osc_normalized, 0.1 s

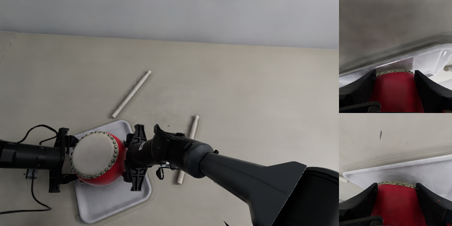R 234 108 42, 8 55 -83, -99 -8 -15, 68. L 223 237 26, 19 -61 -77, 98 10 17, 70. Camera 82 -23 619, 47 4 -88, 9 -100 0

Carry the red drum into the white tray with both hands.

[-0.001, 0.002, -0.006, 0.000, 0.000, 0.000, -0.42, -0.001, 0.001, -0.004, 0.001, -0.001, 0.006, -0.45]
